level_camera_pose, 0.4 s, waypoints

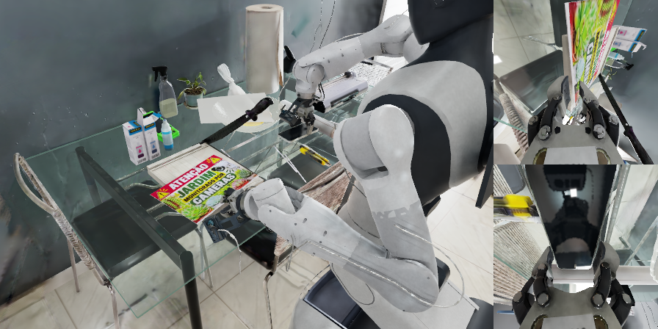R 225 684 1222, -1 100 -2, -62 1 78, 77. L -66 666 750, -54 56 63, -46 -82 34, 16. Camera 727, 0 57 82, 100 0 0
R556671556499600498438501578077 L484666437446556563454418534016

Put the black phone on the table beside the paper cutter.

R556672556499600499438500579036 L483666438446556563454418534017
